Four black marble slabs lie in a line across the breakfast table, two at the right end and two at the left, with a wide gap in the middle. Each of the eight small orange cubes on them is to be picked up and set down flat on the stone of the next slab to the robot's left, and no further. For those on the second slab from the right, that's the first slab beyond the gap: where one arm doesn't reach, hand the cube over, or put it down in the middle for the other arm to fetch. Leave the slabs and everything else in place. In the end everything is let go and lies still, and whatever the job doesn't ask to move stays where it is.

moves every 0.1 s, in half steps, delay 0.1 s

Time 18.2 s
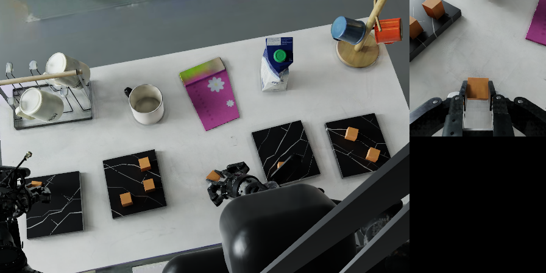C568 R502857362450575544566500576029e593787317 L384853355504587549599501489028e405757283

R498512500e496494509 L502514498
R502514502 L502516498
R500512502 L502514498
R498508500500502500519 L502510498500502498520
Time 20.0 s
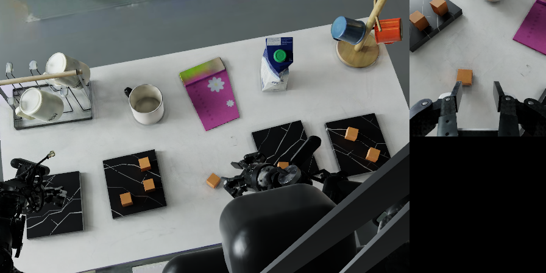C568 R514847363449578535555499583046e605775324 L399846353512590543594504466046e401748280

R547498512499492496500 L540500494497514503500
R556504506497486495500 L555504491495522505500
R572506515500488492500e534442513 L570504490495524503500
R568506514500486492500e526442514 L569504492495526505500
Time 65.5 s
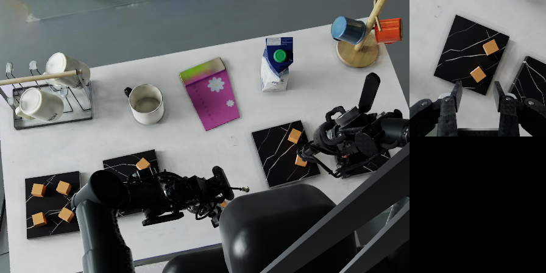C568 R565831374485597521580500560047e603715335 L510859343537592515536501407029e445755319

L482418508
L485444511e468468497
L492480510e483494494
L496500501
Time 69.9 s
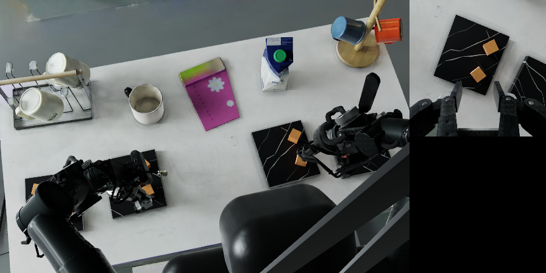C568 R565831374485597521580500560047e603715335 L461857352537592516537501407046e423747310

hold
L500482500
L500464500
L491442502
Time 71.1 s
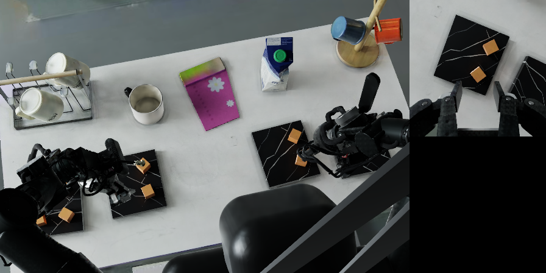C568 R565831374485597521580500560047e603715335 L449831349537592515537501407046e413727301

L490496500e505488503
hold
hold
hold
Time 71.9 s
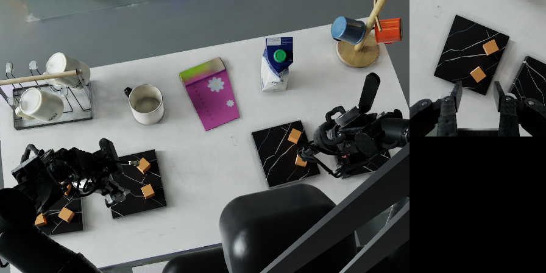C568 R565831374485597521580500560047e603715335 L447830349537592515537501407046e413725300

hold
hold
hold
hold
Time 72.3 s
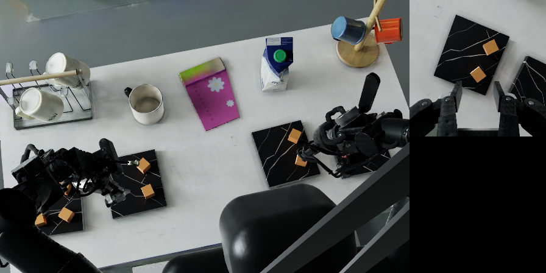C568 R565831374485597521580500560047e603715335 L447830349537592515537501407046e413725300

hold
hold
hold
hold
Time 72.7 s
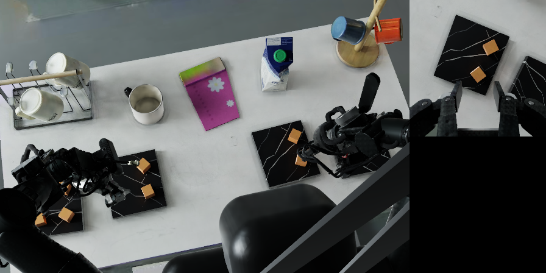C568 R565831374485597521580500560047e603715335 L447830349537592515537501407046e413725300

done
